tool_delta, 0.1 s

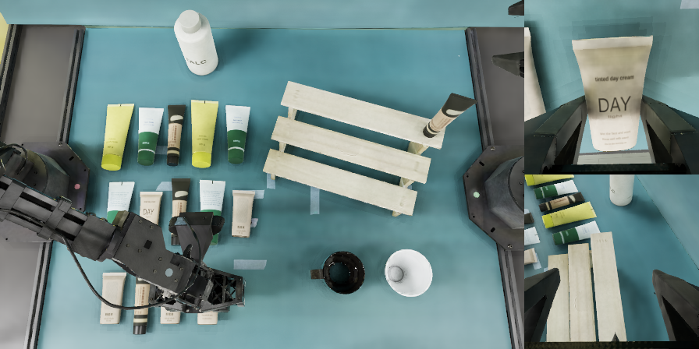R 257 374 258, -79 50 35, 41 0 91, 62. L -120 748 -24, 5 98 -17, 100 -5 0, 33. Camera 778, -3 96 27, 100 3 0

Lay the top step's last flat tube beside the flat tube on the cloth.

R500500500 L504491518506501498489
